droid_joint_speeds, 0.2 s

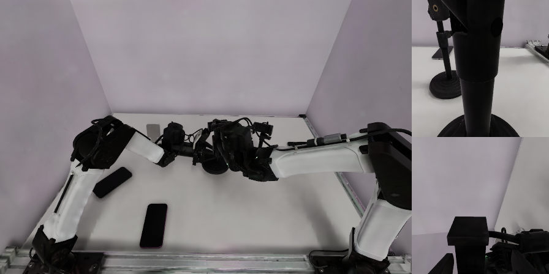R joints 60 103 65 24 44 97, 350 -26 240, 95 27 -18, -16 -9 -98, 56. L joints -35 135 77 47 58 7, 363 -34 108, -7 -99 -11, -100 7 3, 17. Camera -175 8 661, 75 0 -66, 1 -100 1

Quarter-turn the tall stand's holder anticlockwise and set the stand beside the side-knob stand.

[0.01, 0.00, 0.01, -0.01, 0.03, 0.00, 0.41, 0.00, 0.00, 0.00, 0.00, 0.00, 0.00, 0.96]
